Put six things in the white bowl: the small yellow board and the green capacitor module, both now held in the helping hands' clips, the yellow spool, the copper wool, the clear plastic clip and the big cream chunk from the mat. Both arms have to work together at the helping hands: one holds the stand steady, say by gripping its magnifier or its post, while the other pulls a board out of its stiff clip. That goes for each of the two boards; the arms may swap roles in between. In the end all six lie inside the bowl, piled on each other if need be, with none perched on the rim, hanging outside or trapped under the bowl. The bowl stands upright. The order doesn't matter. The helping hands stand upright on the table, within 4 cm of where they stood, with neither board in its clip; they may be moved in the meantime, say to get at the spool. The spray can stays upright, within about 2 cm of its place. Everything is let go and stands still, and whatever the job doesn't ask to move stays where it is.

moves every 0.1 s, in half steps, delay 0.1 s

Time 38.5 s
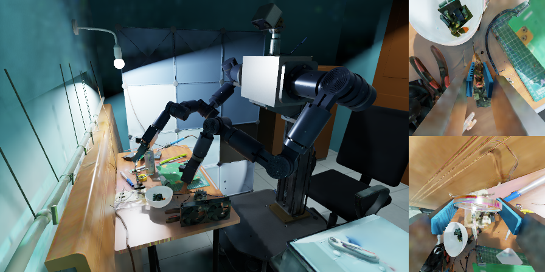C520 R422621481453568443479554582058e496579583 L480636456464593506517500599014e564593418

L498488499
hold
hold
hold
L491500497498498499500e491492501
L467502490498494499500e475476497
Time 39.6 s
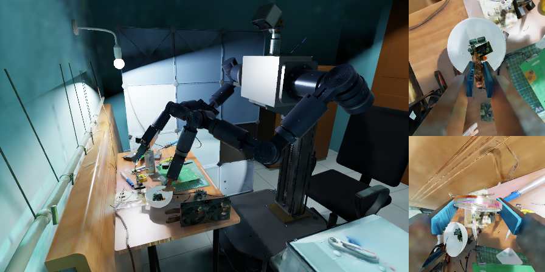C520 R422621481453568443479554582058e496579583 L461634447463593501502500600013e551579417

L484494490e490486498
hold
hold
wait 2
L498510499
L496518499
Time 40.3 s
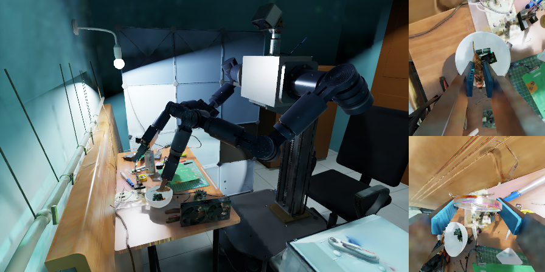C520 R422621481453568443479554582058e496579583 L458633446462593500500500600013e549576417

L496522499
L496522499
L498522499
L497522501e505510517
L496522499e504510518
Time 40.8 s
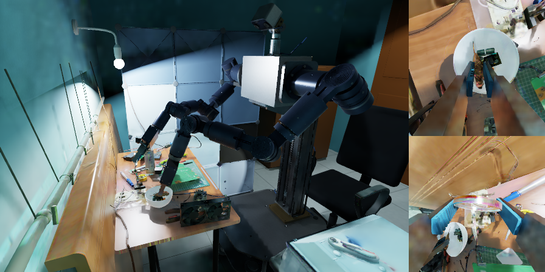C520 R422621481453568443479554582058e496579583 L457639445462593500500500600013e549577417

L496522500
L497512501500498500514
L500502500500500500512
hold
hold
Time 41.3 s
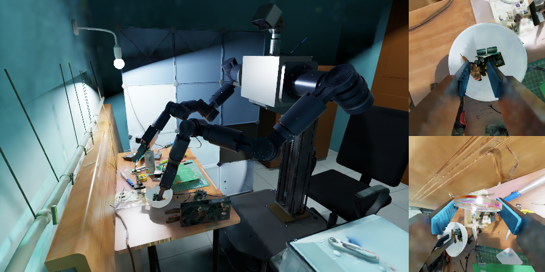C520 R422621481453568443479554582058e496579583 L457642445462592500500500600025e550578419

hold
hold
L504476501
L508452501
L518448498497506497513
L525450496496512494513
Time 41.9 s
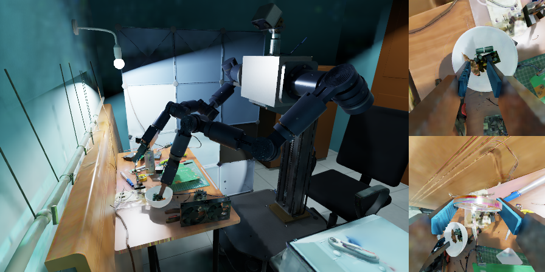C520 R422621481453568443479554582058e496579583 L459635445464593500502501600036e550577418

L513472499499506497500
L503494499
hold
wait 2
L510504502499506497500e501500498
L538516501493518489500e505506491
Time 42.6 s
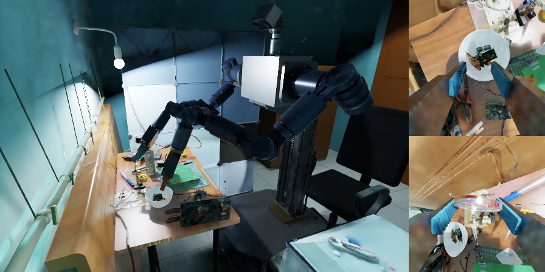C520 R422621481453568443479554582058e496579583 L461631445465594501506502600038e550577416

L570528500487534483500e512514485
L601538499483548477500e519522477
L623542496483558470500e524524475
L634540494485564467500e525524473
L634536490486562467500e527522474
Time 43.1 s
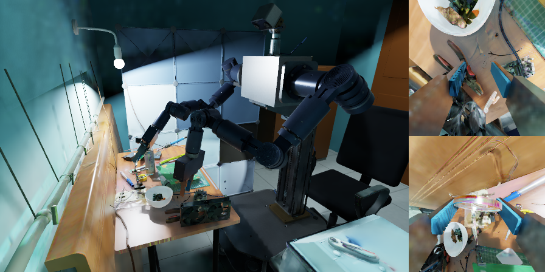C520 R422621481453568443479554582058e496579583 L490640445488599498554508584038e554581411

L623526486490556471500e525520477
L597518487492544476500e520514482
L558510492495526485500e510508489
L521504495498510495500e506504496
hold
